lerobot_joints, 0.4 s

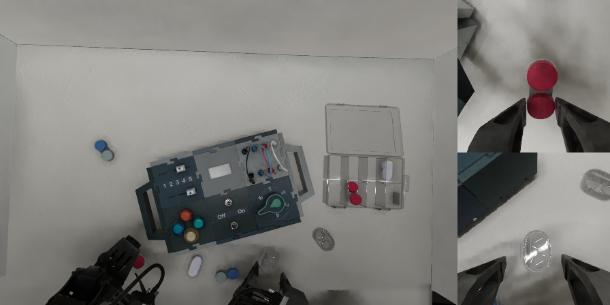R joints 77 14 54 -48 41 146, 150 -102 54, 44 -20 -87, -43 -90 -2, 63. L joints -18 -1 60 0 29 111, 199 234 72, 1 0 -100, -77 64 -1, 27. Camera 420 9 631, 3 -2 -100, 1 -100 2
{"right_j1.pos": 77.3, "right_j2.pos": 13.6, "right_j3.pos": 53.7, "right_j4.pos": -48.4, "right_j5.pos": 41.2, "right_j6.pos": 146.2, "right_grip.pos": 92, "left_j1.pos": -18.2, "left_j2.pos": -0.6, "left_j3.pos": 60.5, "left_j4.pos": -0.2, "left_j5.pos": 29.3, "left_j6.pos": 111.5, "left_grip.pos": 40}

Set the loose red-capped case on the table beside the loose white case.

{"right_j1.pos": 77.7, "right_j2.pos": 14.5, "right_j3.pos": 54.0, "right_j4.pos": -48.7, "right_j5.pos": 41.4, "right_j6.pos": 146.5, "right_grip.pos": 92, "left_j1.pos": -29.9, "left_j2.pos": -2.6, "left_j3.pos": 62.8, "left_j4.pos": 0.3, "left_j5.pos": 29.5, "left_j6.pos": 119.0, "left_grip.pos": 22}
